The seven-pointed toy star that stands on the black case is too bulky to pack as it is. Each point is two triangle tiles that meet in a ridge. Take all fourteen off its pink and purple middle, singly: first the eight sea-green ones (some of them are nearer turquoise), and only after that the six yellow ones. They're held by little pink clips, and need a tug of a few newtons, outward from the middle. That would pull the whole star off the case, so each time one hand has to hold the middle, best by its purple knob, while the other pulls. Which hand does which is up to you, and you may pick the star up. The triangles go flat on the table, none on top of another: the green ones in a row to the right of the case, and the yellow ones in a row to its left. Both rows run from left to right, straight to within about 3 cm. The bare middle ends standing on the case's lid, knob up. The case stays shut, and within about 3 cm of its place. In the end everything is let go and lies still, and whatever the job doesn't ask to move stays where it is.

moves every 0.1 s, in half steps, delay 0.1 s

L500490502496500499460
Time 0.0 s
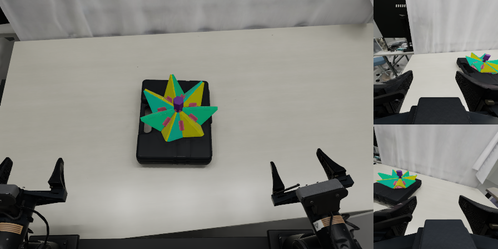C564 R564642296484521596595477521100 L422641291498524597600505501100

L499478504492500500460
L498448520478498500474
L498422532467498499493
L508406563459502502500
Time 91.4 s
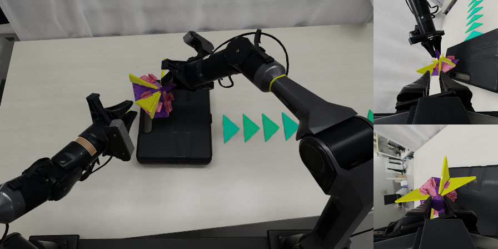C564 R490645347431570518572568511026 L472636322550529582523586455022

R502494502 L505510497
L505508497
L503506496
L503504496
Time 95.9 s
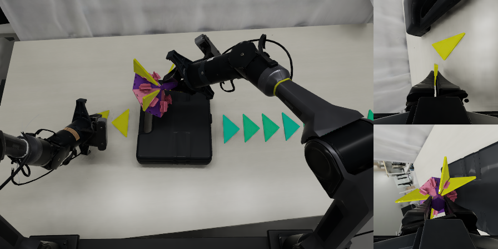C564 R491645347429567522564574479026 L440681339524562575494578437004

L495494503
L498496502
hold
hold
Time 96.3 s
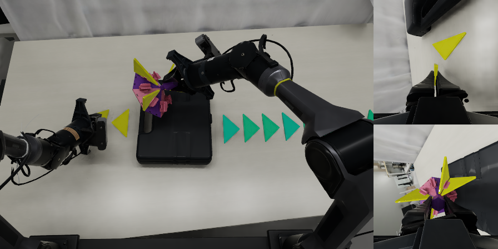C564 R491645347429567522564574479026 L439680340524561575494578438004

hold
hold
L498500498498500502540
L499500496498500502540
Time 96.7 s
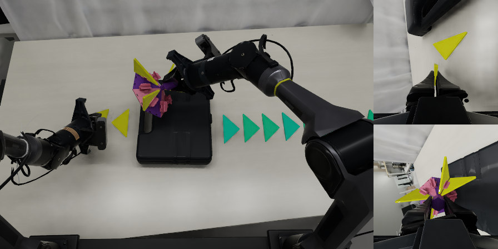C564 R491645347429567522564574479026 L439680340524561575494579438009

L492500478498500502535
L486504458498500502516
L492492447499496494505
L504476450502494488500
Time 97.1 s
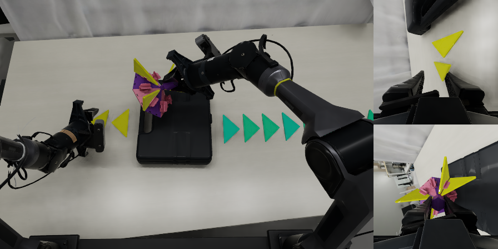C564 R491645347429567522564574479026 L438680337523561576495578438048

L535438468506484471500
L560410484509474455500
L585386483506468432473
L593380472501466416473
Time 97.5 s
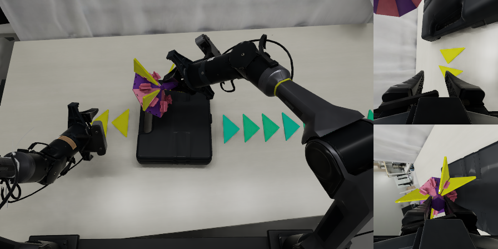C564 R491645347429567522564574479026 L444668333526552581513582444043

L598382451491470402484
L597386436485474395500
L589398424475482393500
L582410417469488394500
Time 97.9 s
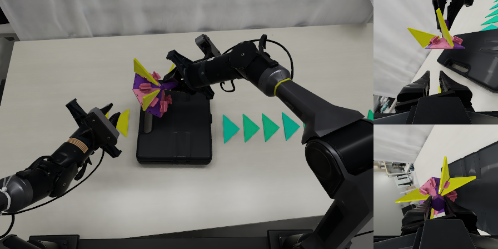C564 R491645347429567522564574479026 L460646326536536586561561449022

L573442443466492416500
L565470470466494436500
L549494500475496464500
L538502514484498480500
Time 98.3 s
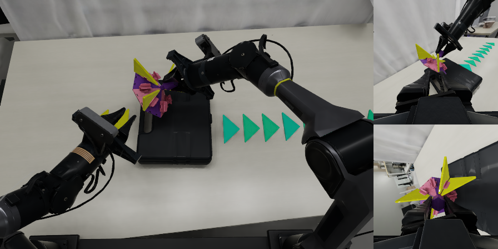C564 R491645347429567522564574479026 L472635318546530584583520448022

L524510513489500494500
L515508505492502498500
L510504500
L509504498
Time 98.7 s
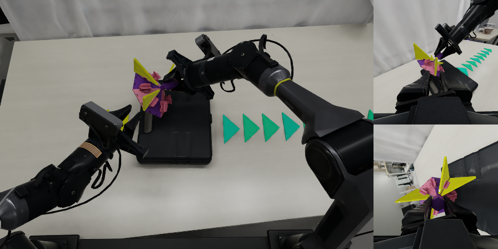C564 R491645347429567522564574479026 L474636320546532583585513448022

L508504500
L508502500
L506502499
L506502499
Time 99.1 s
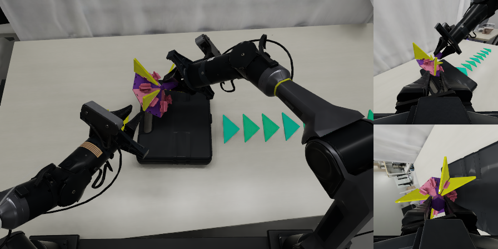C564 R491645347429567522564574479026 L475636320546532583585512448022

L504502499
hold
hold
hold
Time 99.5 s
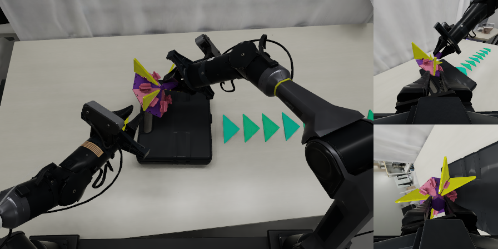C564 R491645347429567522564574479026 L475636320547533582584512447022

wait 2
L508504512
L515506526498498502500
L519510537
L518512542497496504500
